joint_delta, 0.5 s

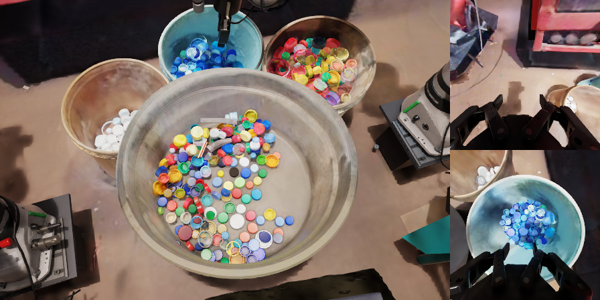R joints 43 27 14 -104 -6 138 -13, 376 -61 372, 5 13 -99, 95 -30 1, 60. L joints 9 -64 3 -164 -1 128 10, 348 691 596, 48 3 -88, 2 -100 -3, 89. Camera -312 135 1101, 40 -12 -91, -29 -96 0

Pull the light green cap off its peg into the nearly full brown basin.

R485458524498520465456478 L500500500500500500500501
